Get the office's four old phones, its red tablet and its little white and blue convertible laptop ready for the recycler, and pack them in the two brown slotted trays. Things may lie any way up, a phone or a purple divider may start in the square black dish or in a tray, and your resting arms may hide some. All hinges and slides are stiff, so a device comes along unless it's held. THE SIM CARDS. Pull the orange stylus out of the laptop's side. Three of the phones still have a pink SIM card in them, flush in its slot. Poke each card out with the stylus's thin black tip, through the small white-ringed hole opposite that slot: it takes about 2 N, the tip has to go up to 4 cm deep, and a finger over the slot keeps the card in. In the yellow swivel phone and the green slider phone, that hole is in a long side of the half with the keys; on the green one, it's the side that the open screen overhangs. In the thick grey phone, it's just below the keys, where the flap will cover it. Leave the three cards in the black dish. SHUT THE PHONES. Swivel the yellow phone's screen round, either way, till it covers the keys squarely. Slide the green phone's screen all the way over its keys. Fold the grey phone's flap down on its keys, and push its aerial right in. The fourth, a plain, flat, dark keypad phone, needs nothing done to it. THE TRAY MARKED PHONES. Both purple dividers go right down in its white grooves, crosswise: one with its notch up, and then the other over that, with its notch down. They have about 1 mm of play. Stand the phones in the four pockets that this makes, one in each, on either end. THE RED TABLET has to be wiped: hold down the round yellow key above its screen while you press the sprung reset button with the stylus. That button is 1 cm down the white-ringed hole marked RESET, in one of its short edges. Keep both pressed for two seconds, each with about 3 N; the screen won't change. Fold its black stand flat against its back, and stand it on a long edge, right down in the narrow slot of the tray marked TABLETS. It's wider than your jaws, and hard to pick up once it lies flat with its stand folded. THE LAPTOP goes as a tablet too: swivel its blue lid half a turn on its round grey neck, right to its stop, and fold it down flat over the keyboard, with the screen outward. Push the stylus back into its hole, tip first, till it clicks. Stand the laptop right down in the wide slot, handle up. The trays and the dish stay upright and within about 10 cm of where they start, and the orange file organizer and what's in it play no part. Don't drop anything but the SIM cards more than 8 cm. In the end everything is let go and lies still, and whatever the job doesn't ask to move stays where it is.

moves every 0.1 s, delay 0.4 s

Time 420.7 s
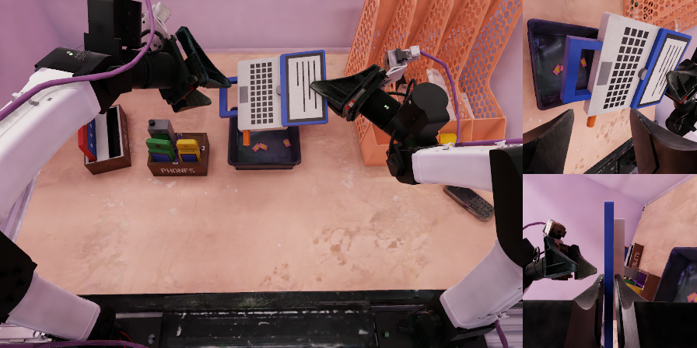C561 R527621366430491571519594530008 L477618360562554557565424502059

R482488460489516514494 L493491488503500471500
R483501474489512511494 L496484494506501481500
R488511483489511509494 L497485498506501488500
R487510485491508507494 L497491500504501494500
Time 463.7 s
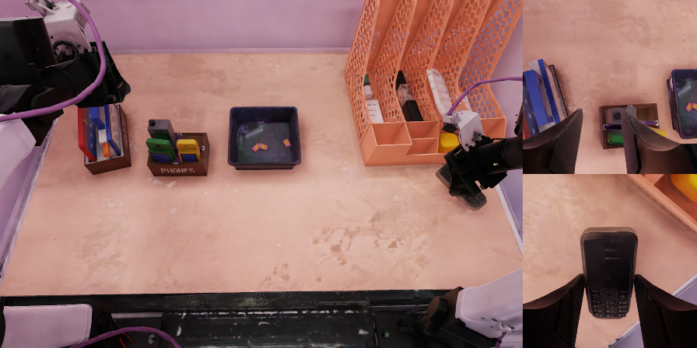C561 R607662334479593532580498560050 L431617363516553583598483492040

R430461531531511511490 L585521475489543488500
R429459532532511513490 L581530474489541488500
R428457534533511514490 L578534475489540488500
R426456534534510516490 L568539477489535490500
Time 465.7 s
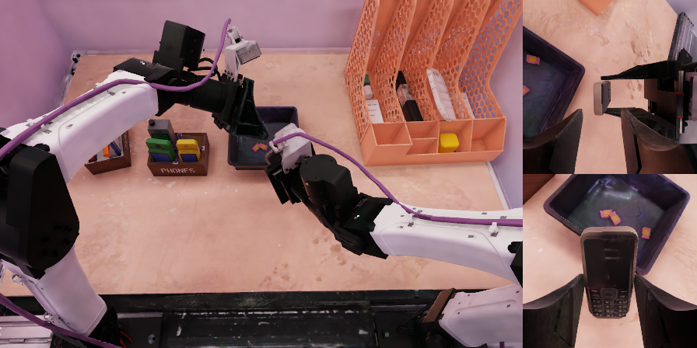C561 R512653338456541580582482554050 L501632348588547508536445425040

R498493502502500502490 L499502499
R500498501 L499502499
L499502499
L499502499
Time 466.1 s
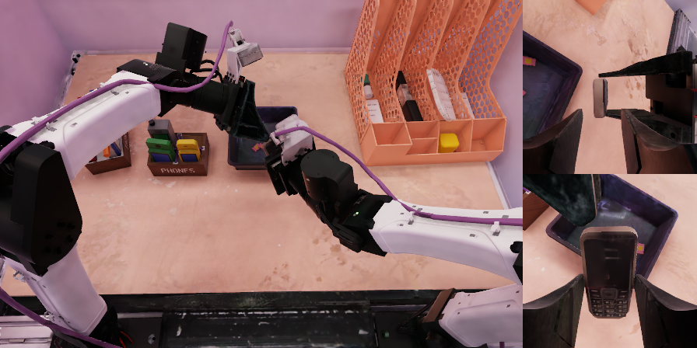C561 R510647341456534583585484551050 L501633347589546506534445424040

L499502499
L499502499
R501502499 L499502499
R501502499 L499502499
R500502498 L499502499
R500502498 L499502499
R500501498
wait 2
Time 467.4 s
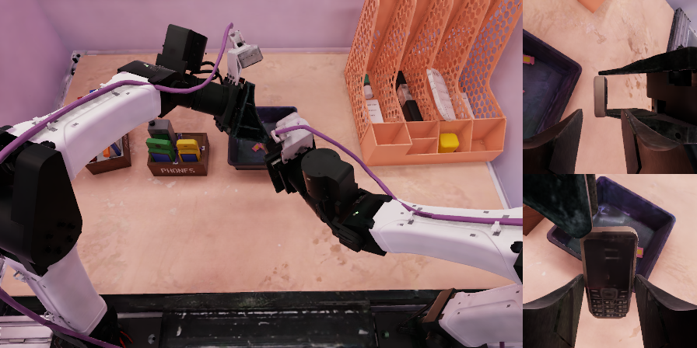C561 R509646341456533584585484551050 L501633347589546505534444424040

L512506503499499501500
L515507503
L515510505
L513509507
L511506508501497500500
L508503508
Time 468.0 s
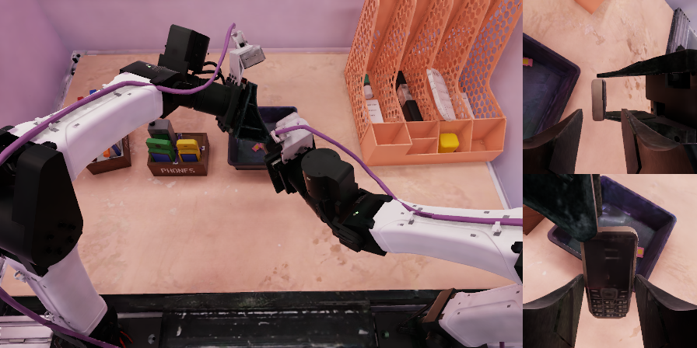C561 R509646341456533583585484551050 L502633346589546505533444424040

L508503507
L507506506
L508508506
L508509505
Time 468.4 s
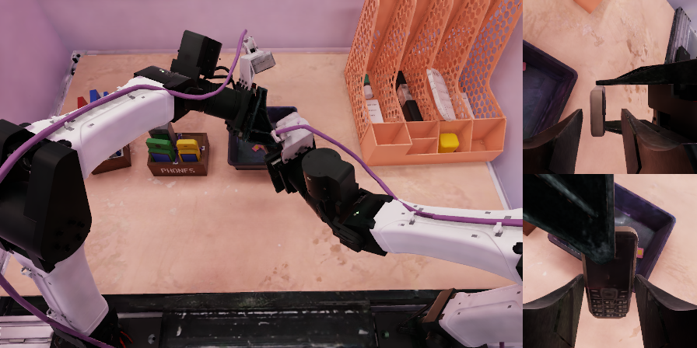C561 R509645341456532584585485551050 L507636346588546504533444424040

L506508505
L503506505
L502504505
L501503505
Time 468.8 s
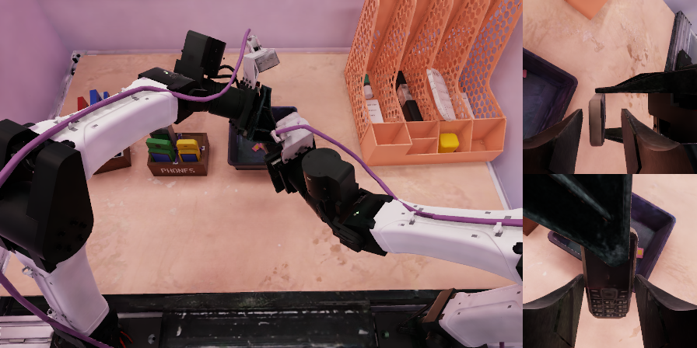C561 R509645341456532584585485551050 L508636347589546505533445424040

L501504504
L501504504
L501504504
L500503502
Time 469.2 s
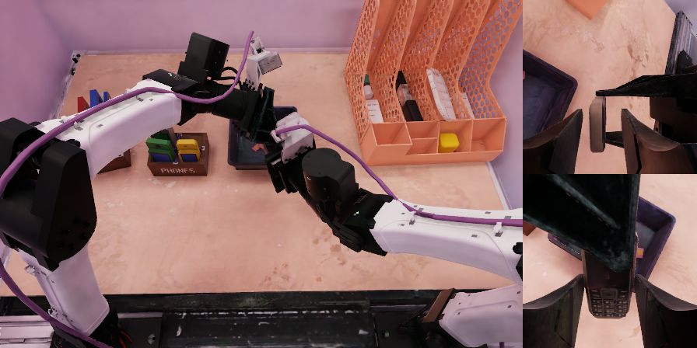C561 R509645341456532584585485551050 L510637347589546505533444424040

L500501501500500501460
L500499501500500500460
L500498500500500500473
L500499501501500500488
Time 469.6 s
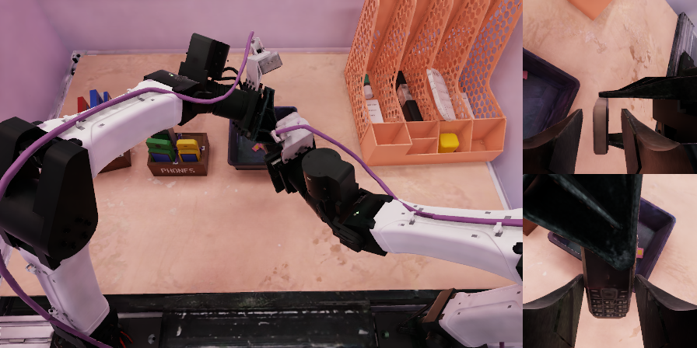C561 R509645341456532584585485551050 L510638348588546506535444425040

L500499501501500500488
L500499501501500500488
hold
hold
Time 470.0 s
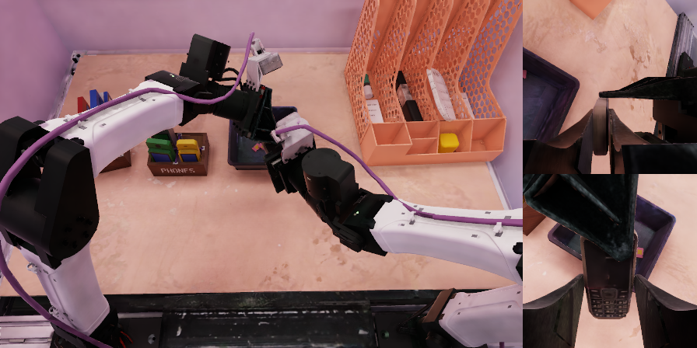C561 R509645341456533584585485551050 L510638348588546506535443425013

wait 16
R500500501500500501521
R500500501500500501521
R500500501500500501520
R501503499 L501497499
R501505499 L501497498
R501506498 L501497497
R502505499 L501496497
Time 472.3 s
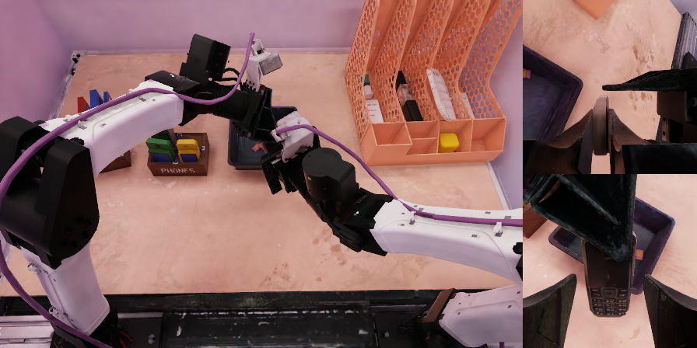C561 R509644341455531584585485551068 L509639348588548507536445424013

R510508490497502496500 L502497497
R519511481494503493500 L502497497
R520501471497502496500 L501497497
R519492465499500499500 L501497498
R513495472 L489494504504504504490
R509503484 L478491511509507509490
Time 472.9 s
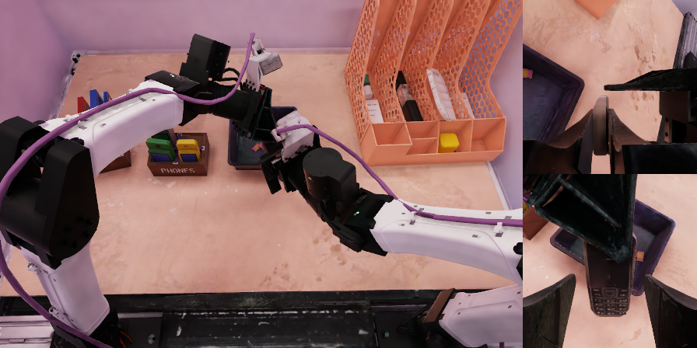C561 R509644341455531584585485551069 L509639348588548508536446424013

R507514494497502496500 L462486515515513515490
R507522495495502494500 L446489516518518520490
R506521496496502495500 L430495516521523523490
R506521496496502495500 L422499514524527524490
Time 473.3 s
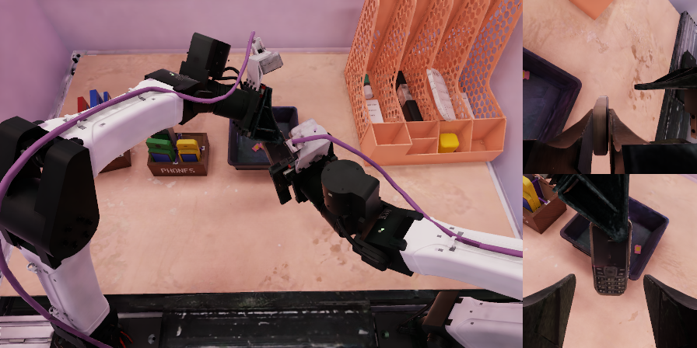C561 R513637333453527584584487552069 L510637349588547506534447422013

R505519496496502495500 L423507508523528523490
R503513498497501496500 L428511503521527520490
R502507499 L437518497515522516490
L444522495510517513490
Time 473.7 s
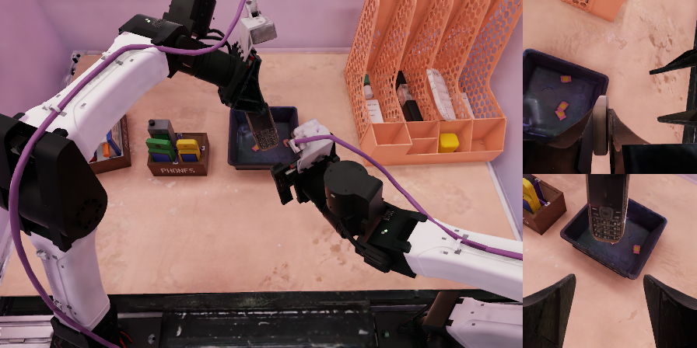C561 R513637333453528584585486552069 L499625358583555506525473407013

L450524493504511510490
L453524493501506507490
L456525496500502506490
L458526499499498505490
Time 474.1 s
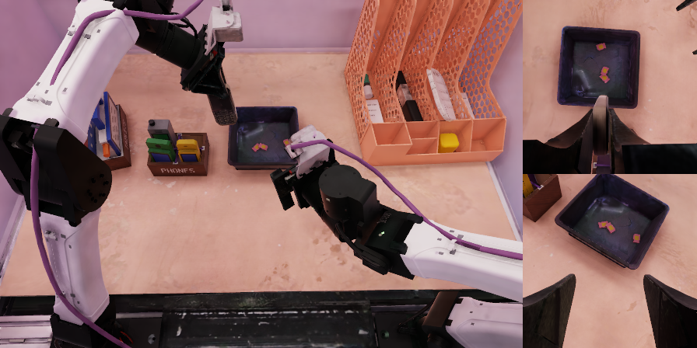C561 R514641332456532584585484551069 L482622364576564505506500400013

L467522489499498504490
L475518479500499503490
L484509478500500503490
L489497485503500503490
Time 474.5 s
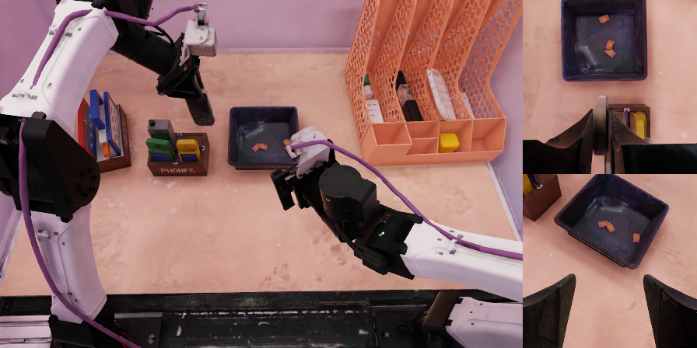C561 R515642332456532584585484551069 L470628365574567504501505400013

L491492495504500503490
L490496494502500503490
L490499491500500503490
L490499491499500503490
